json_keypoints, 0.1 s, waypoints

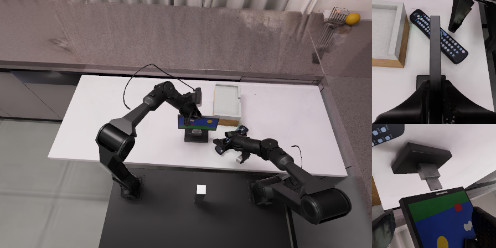R 199 -104 137, 43 70 -57, -61 69 39, 79. L 269 3 205, -2 -63 -78, -100 1 2, 12. Camera -181 37 947, 48 2 -88, 5 -100 0
{"right": {"points": [147.5, -188.1, 206.0, 228.9, -138.2, 118.1, 168.7, -69.9, 156.8]}, "left": {"points": [271.0, 78.5, 298.5, 253.0, 2.9, 205.7, 284.9, 2.7, 205.2]}}

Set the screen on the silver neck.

{"right": {"points": [147.4, -188.8, 205.0, 228.5, -137.8, 117.2, 167.7, -69.6, 157.3]}, "left": {"points": [271.4, 78.6, 296.7, 260.5, 2.9, 203.7, 280.5, 2.8, 203.6]}}
